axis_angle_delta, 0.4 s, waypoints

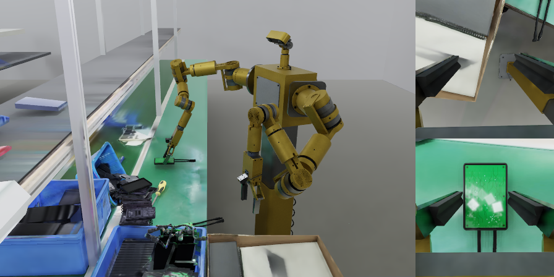R 476 -411 39, 43 -11 -90, -25 -97 0, 80. L 352 475 184, 1 -2 -100, -1 -100 2, 91. Camera 944 1611 934, -33 -88 -34, -94 35 0

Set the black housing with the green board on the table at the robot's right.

right position: -1.8 -4.7 -0.7; rotation: 0.09 0.29 -0.95 5.2; gripper: 6.4
left position: 0.0 0.0 0.0
